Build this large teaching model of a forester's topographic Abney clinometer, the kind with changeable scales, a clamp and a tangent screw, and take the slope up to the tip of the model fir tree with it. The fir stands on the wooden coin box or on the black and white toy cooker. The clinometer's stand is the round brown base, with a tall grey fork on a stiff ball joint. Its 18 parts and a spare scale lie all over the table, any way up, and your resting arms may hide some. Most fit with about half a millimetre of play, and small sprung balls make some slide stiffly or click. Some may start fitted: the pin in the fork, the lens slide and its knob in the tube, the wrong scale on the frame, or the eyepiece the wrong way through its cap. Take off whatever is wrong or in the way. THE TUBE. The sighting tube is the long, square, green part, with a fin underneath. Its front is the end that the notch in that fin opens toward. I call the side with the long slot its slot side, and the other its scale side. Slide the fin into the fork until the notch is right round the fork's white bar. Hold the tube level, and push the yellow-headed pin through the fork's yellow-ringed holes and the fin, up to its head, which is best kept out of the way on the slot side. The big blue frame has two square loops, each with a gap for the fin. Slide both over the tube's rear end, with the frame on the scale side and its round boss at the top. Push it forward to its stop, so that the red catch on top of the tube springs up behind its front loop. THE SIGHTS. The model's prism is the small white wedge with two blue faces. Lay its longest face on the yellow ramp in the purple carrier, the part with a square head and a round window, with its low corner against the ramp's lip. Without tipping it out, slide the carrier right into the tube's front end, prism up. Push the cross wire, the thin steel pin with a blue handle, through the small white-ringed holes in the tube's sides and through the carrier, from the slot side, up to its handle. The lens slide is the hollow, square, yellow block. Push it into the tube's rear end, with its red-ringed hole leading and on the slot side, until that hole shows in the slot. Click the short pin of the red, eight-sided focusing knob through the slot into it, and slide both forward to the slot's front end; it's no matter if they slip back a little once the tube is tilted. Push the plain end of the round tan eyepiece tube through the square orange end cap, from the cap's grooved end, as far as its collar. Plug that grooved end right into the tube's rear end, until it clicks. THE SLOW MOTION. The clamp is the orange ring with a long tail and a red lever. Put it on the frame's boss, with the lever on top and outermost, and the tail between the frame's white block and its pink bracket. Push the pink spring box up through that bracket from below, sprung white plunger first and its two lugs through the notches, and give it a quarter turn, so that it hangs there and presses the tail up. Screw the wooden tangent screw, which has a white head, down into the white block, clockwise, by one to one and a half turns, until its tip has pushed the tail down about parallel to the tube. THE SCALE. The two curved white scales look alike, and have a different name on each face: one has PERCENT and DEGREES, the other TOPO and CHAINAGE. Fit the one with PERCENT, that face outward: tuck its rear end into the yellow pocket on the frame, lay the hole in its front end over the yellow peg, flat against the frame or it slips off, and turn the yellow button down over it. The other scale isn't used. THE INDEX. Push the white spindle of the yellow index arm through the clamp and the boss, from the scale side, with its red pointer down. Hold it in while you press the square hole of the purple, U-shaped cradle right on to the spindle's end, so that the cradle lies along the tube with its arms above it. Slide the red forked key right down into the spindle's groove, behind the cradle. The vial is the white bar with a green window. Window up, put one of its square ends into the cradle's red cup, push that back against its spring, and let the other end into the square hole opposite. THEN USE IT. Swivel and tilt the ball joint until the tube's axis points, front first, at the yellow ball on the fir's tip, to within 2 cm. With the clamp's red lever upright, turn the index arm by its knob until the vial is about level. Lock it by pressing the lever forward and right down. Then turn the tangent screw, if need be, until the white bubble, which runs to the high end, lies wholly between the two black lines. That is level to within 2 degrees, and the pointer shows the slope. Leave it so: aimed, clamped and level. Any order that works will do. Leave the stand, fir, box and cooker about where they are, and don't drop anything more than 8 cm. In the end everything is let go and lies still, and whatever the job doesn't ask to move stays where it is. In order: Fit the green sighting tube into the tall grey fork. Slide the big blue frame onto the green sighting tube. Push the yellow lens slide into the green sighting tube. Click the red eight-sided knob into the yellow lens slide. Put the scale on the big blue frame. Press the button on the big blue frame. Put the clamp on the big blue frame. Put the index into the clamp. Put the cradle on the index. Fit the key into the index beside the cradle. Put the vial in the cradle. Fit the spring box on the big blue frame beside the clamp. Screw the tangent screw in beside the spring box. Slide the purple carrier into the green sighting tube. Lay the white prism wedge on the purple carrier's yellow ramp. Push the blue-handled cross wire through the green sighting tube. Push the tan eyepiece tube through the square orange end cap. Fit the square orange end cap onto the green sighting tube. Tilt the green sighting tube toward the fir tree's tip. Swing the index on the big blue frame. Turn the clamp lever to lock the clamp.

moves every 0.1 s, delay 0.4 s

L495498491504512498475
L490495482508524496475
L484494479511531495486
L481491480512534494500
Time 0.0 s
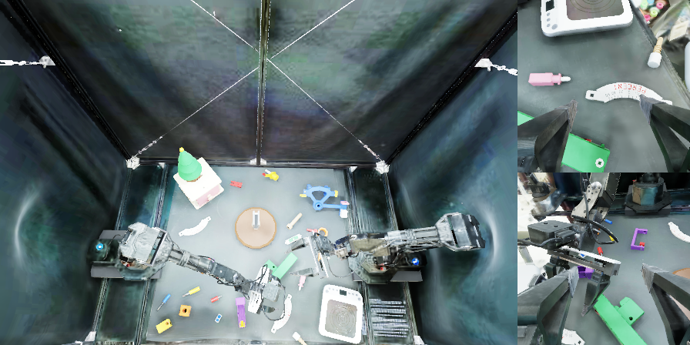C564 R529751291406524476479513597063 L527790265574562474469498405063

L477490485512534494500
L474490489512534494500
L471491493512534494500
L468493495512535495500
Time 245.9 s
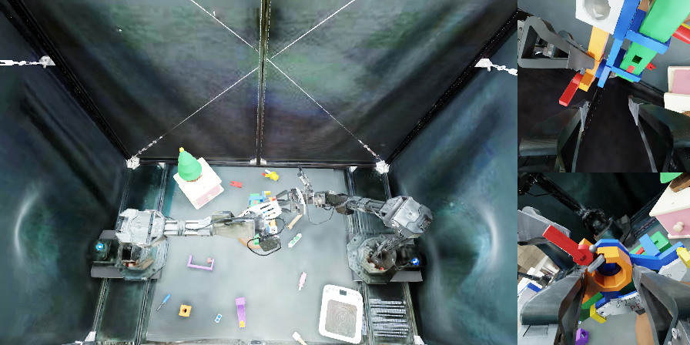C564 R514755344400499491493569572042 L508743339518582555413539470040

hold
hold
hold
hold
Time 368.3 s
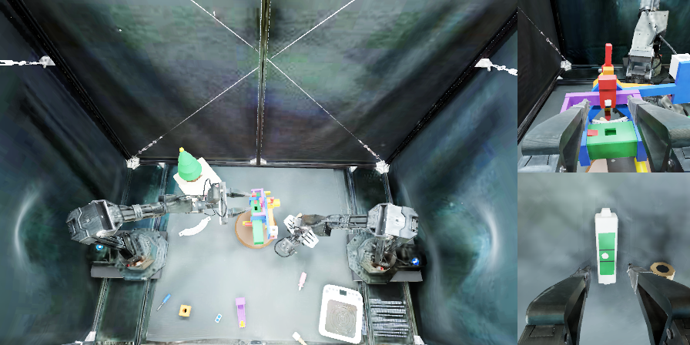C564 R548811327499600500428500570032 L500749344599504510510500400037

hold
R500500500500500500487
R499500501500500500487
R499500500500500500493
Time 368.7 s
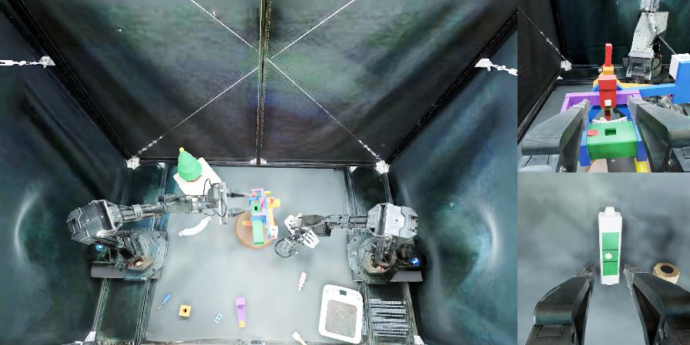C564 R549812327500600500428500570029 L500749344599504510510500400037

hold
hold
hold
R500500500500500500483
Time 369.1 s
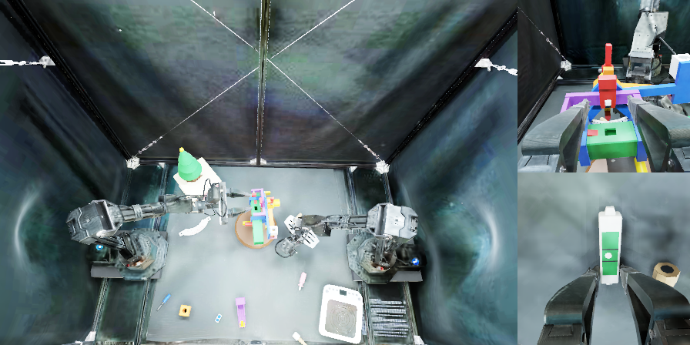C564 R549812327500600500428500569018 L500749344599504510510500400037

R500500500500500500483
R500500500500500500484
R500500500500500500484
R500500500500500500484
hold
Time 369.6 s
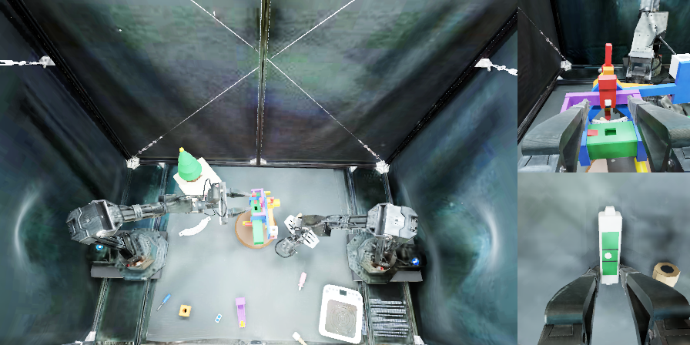C564 R549812327500600500428500569017 L500749344599504510510500400037

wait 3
R500491500 L501487501502499497500
R499483499 L501473501504499494500
R495471496500500503490 L502465497502501491493
R489463493501499506490 L502460494500502490493
R483456481501498510490 L502478481486506492495
R479451471500496513490 L501495469473510495500
R479448464499495514490 L501511461466512499500
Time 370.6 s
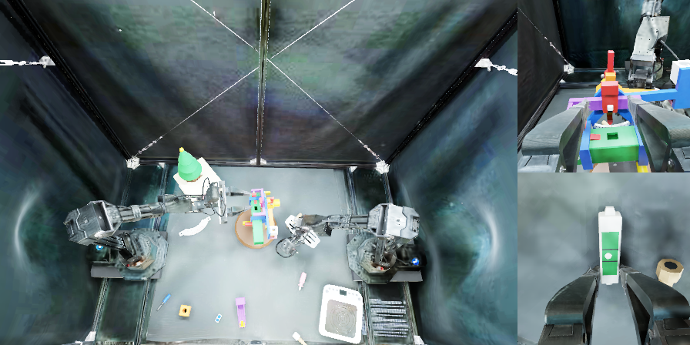C564 R550809327502600500428502570017 L499744345599500511511501401035

R482447462498496515490 L498520458464512502500
R487447460497496515490 L496523460464512504500
R490446460497495516490 L495525459464512505500
R494448461496495515490 L493527461464511507500
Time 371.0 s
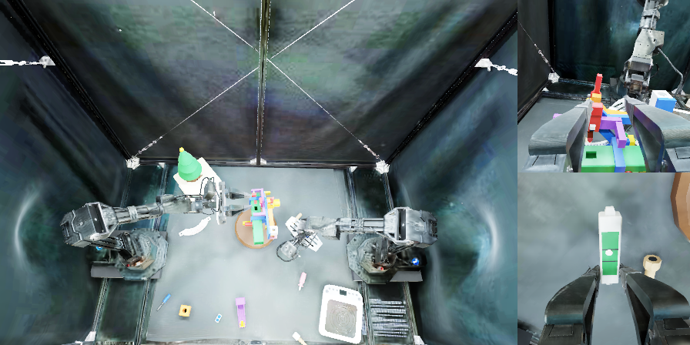C564 R545794318491600500426493567017 L500740338600495504503472404030

R496450461495495514490 L492526460464511508500
R482458466494498509490 L490525461464511509500
R468465471493500505490 L489525461464511509500
R454478475493502501490 L488524462465510510500
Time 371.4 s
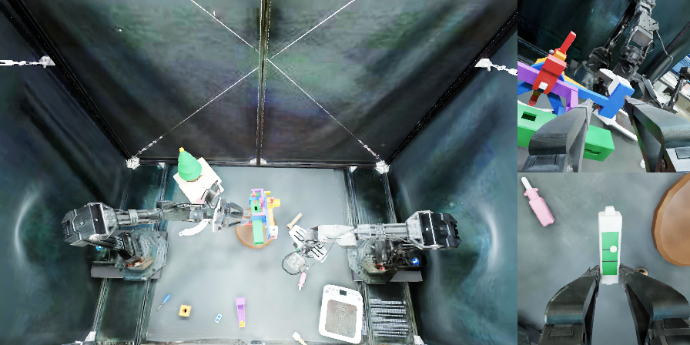C564 R543777304475597495424484563017 L498747325600498494494430428030

R445485477493504499490 L486524462465510511500
R442493476493504498490 L484523463465509513500
R443496475493504497490 L484522464465509514500
R449499477494503498490 L489520457468512514500
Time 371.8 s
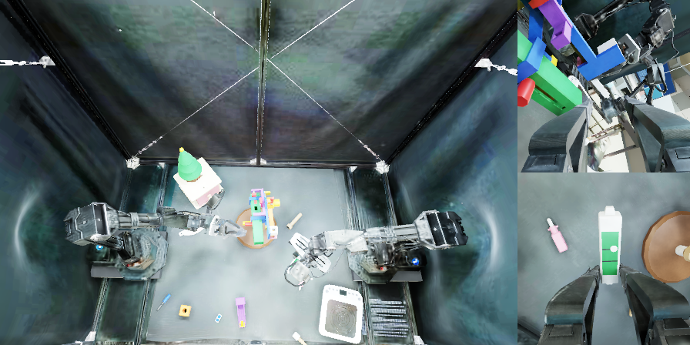C564 R535767294470595488424484563017 L494754313598502482497405469030

R455500479495503498490 L493519452471514513500
R464500482496503499490 L503514449483515509500
R470500483496502500490 L511509449494515504500
R481496489497501501490 L514504456499513500500
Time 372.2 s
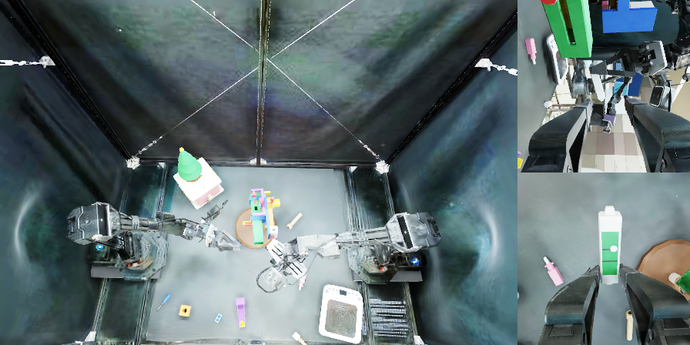C564 R517767286474595483427492568017 L490760301595506471511402514030

R489493493498500502490 L514502464500511499500
R494491497 L509500478500507499500
R495491497499500503490 L504500488500504499500
R496491497499500503490 L501499494
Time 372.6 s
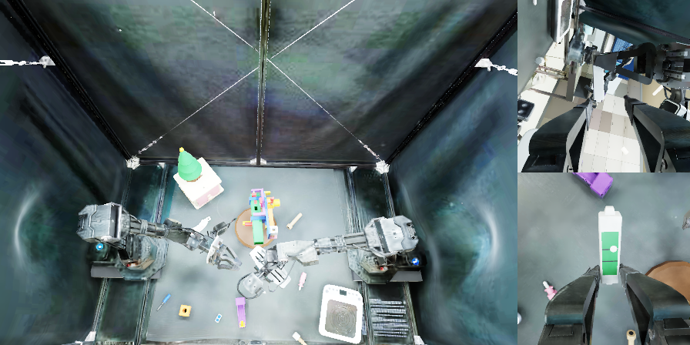C564 R507770281477596481429497570017 L492764285589508455521406526030

R496490497499500503490 L501500496
R497492497 L501499496
R498493498 L501499495
R499495500 L500500496
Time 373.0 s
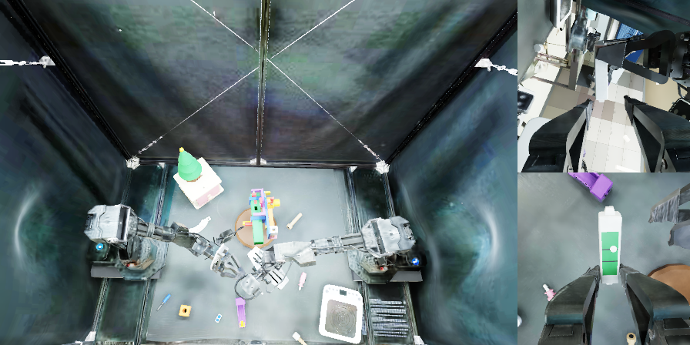C564 R507770281477595481429497570017 L494764280587507451522406525030

R499495500 L500500497
R500496500
R500497500
hold
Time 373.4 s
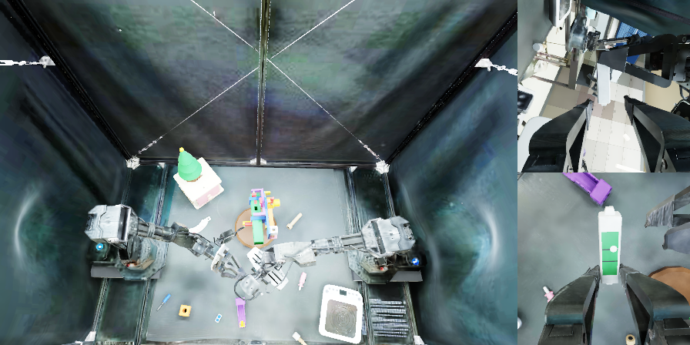C564 R506769281476595480429497570017 L494764280586507450522406525030

hold
hold
hold
hold
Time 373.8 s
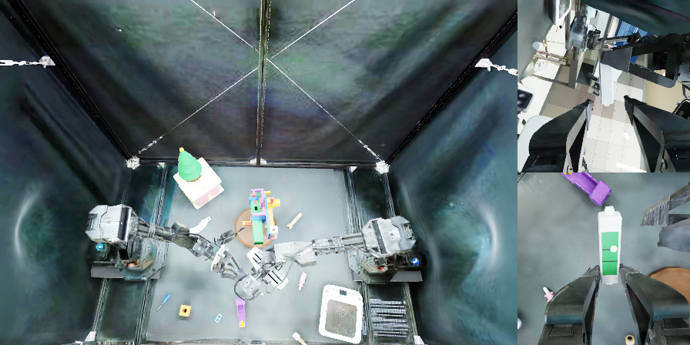C564 R506768280475595480429496570017 L494764279586507449522406525030

L507499497500499501500
L513499494
L511499494
L511501495
L512502496
L509502496
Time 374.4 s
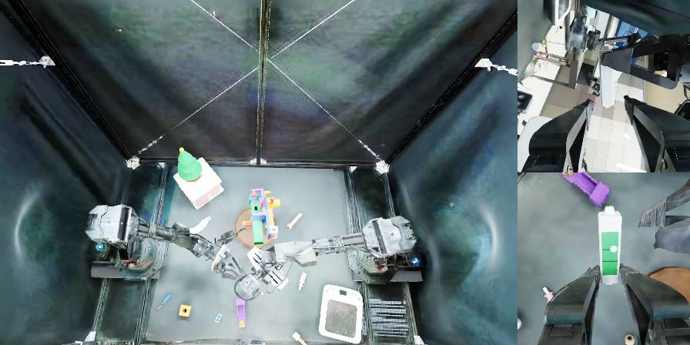C564 R506768280475595480429496570017 L496764278586507450522406524030

L508502497
L508500497
L508500497
L506500498
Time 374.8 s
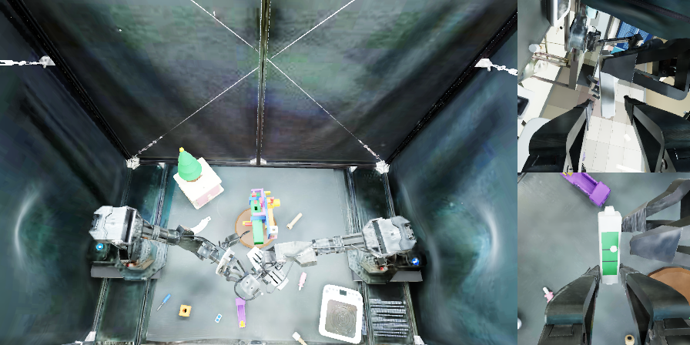C564 R506768280475595480429496570017 L499764276586508450523406525030

L506500498
L507500498
L505500499
L502500500
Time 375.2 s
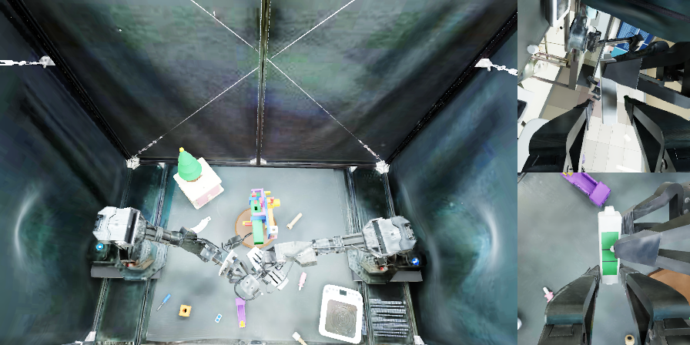C564 R506768280475595480429496570017 L502765275586508450523406525030

hold
hold
L501499500500500499495
L501499501500500500495
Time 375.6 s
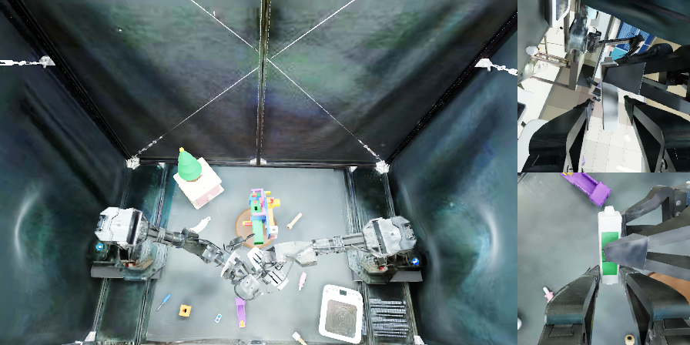C564 R506768280475595480429496570017 L503765274586508450523406525030

hold
hold
L501498501
L500498501
L500499502500499500488
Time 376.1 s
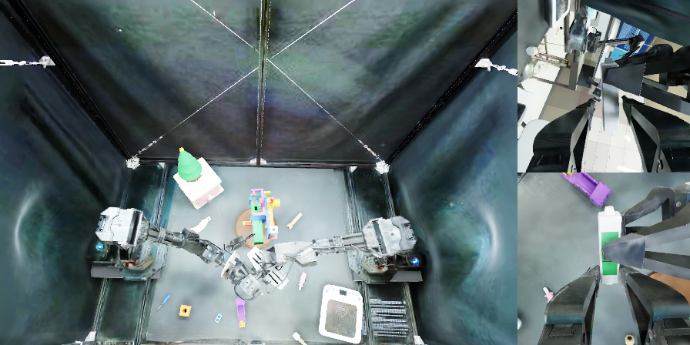C564 R506768280475595480429496570017 L503765274586508450523406524026

L500499501500499499488
L500499501500499499493
hold
hold
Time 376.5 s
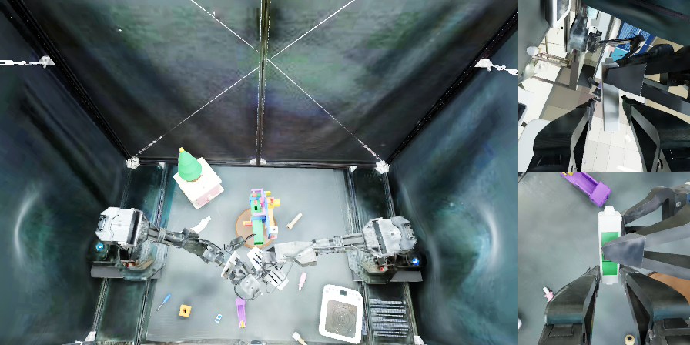C564 R506768280475595480429496570017 L503765274586508450523406524021

hold
L499499500500500500485
L499500500500500500485
L499500500500500500486
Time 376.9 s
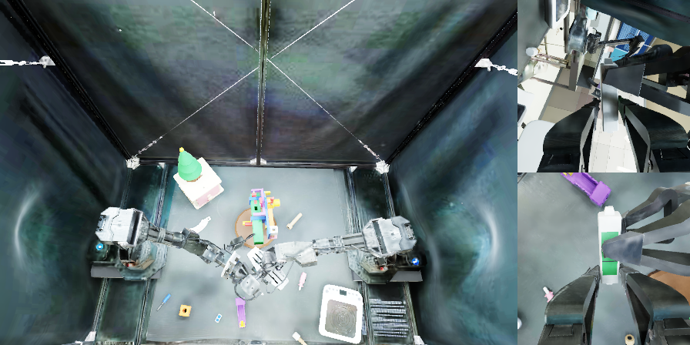C564 R506768280475595480429496570017 L504765274586508450522406524016

L499501500500500500486
L499500500500500500486
hold
hold
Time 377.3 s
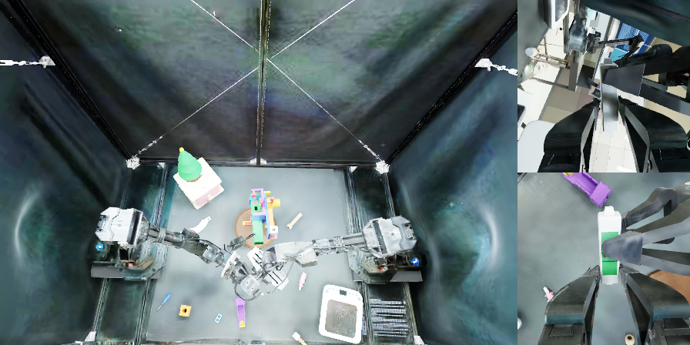C564 R506768280475595480429496570017 L503765274586507450522406524015

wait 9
R500500500499500500514
R499500500500500500513
R500500500500500500510
hold
hold
hold
R502490503
R505479505
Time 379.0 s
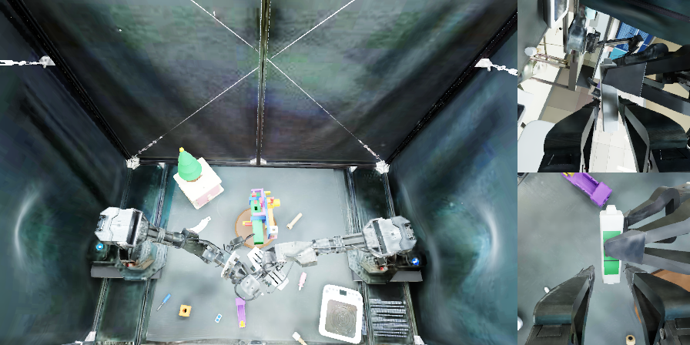C564 R506768280475595479429496570029 L503764274586507450522406524015

R506470507
R505463508
R502470506500501503500
R500480504500501503500
R498488503500501503500
R498489503500501503500
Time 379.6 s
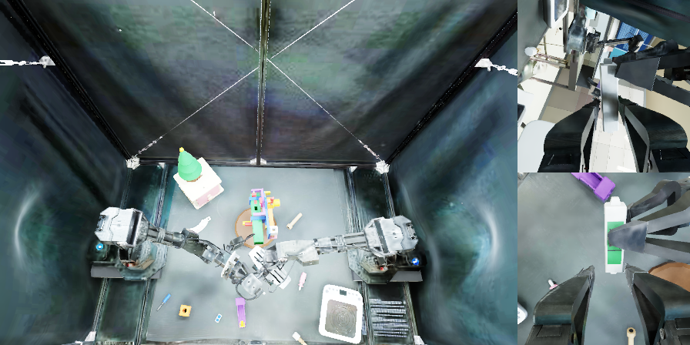C564 R509763281478595480428498569029 L503764274586507450522406524015

R498489503500501503500
R498489502500501503500
R498492502
R499496501
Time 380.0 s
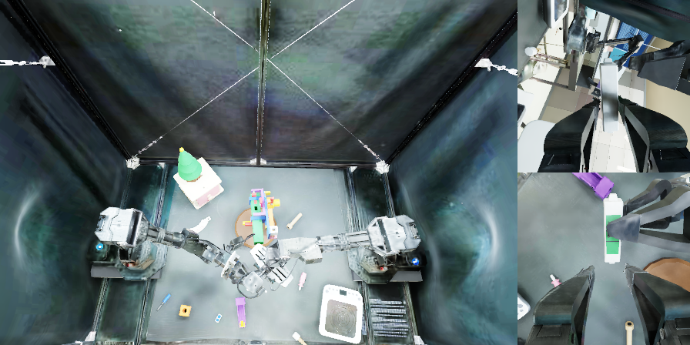C564 R509761282478595480428498569029 L503764274586507450522406524015

R499498501
hold
hold
hold
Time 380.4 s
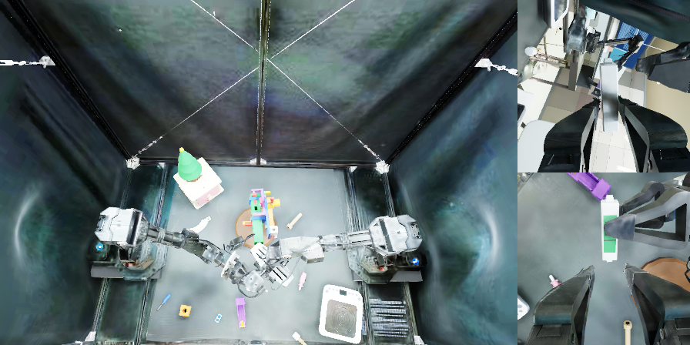C564 R509759282476595480429496570029 L503764274586507450522406524015

R497492511501503504500
R496485522502506508500
R495477536504510512513
R496475544505513514513
R500474547505513515507
R502473548505513515500
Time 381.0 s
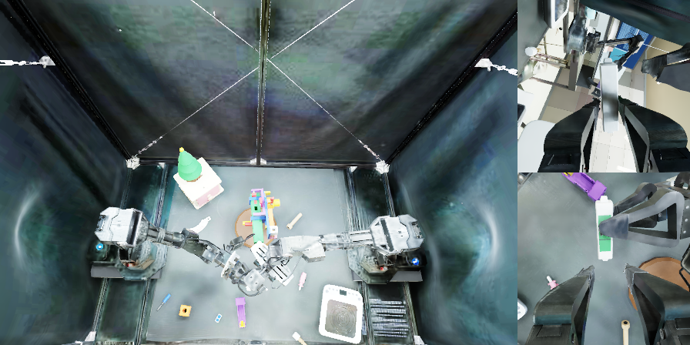C564 R507755285469593482431491572029 L503765274586507450522406524015

R504472548506513515500
R506472546506512515500
R509471545506512515500
R512471546507512515500
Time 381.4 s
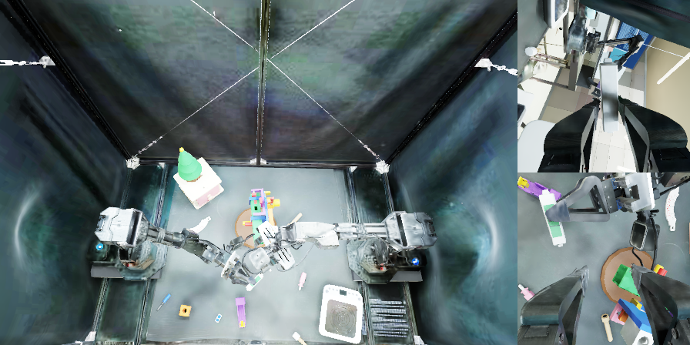C564 R505742302449586493447475581042 L503765274586507450522406524015

R515471544507512515500
R517471543507512515500
R518475543508512514500
R518479543509512514500
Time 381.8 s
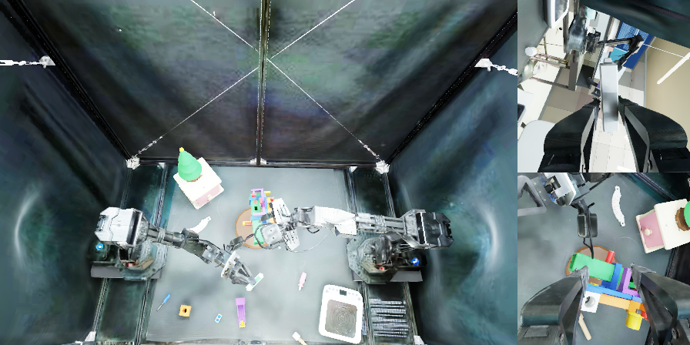C564 R508728318431572508467459585042 L503765274586507450522406524015

R512493542509511511500
R506505543510510509500
R501513535508508505500
R501517534509506506500
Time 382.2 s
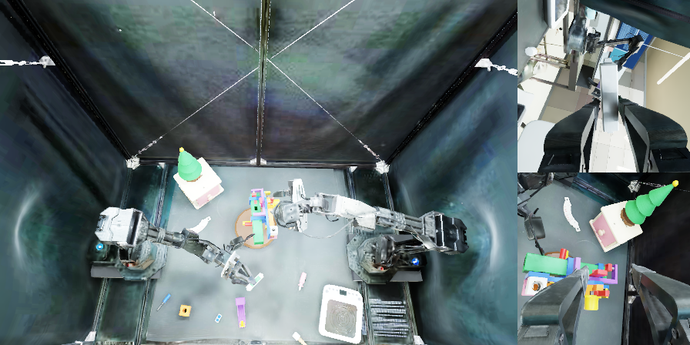C564 R514714334420554526491446584042 L503765274586507450522406524015

R502520537511506507500
R502519532509505506500
R504525528511500506500
R506531526514497507500
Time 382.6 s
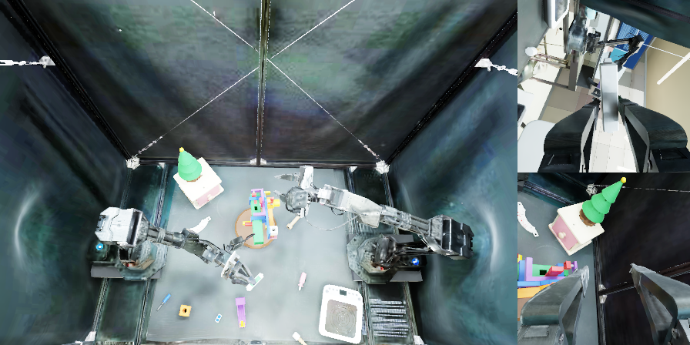C564 R517712348417539540507437577042 L503765274586507450522406524015

R510540515512491507500
R511547501509486506500
R507541492506487501500
R507540485501486498500
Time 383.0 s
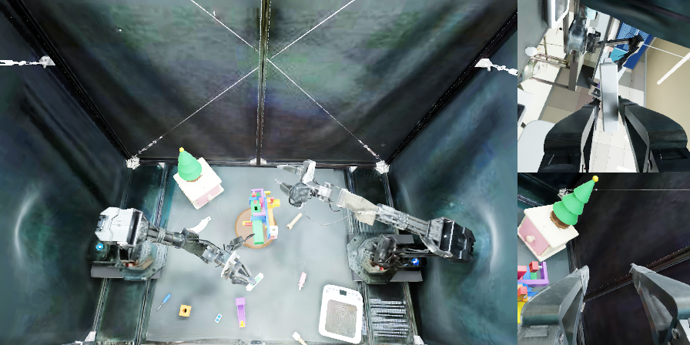C564 R519716359415522547518428567042 L503765274586507450522406524015

R508542478498485498500
R509545477497485497500
R510546476495486497500
R511543474493486496500
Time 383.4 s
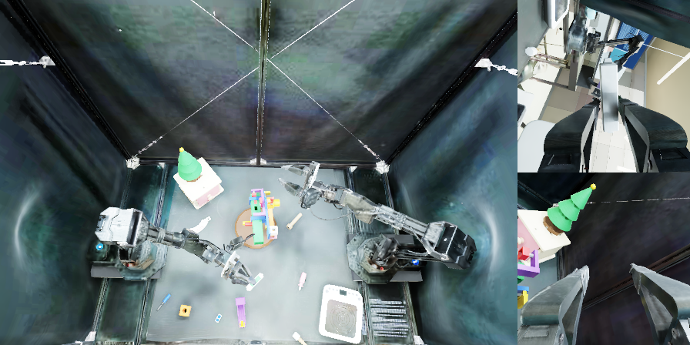C564 R523725359408511537516423562042 L503765274586507450522406524015

R510539477492488496500
R508537482493492496500
R506536487494494496500
R504535490495496496500
